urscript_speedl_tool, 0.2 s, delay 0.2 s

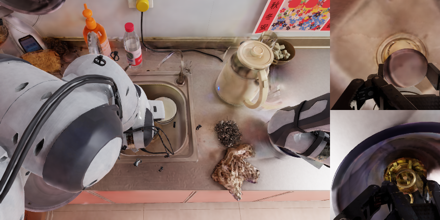R 442 787 278, 7 99 9, -79 1 61, 34. L -65 901 355, 7 99 9, -78 0 63, 65. Camera 818, 1 90 44, 100 -1 0

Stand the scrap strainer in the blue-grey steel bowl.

speedl(in_tool([0.002, 0.003, 0.009, 0.00, 0.00, 0.00]), a=5) # right
rq_move(254) # right
speedl(in_tool([-0.008, 0.012, 0.035, 0.00, 0.00, 0.00]), a=5) # left
rq_move(182) # left
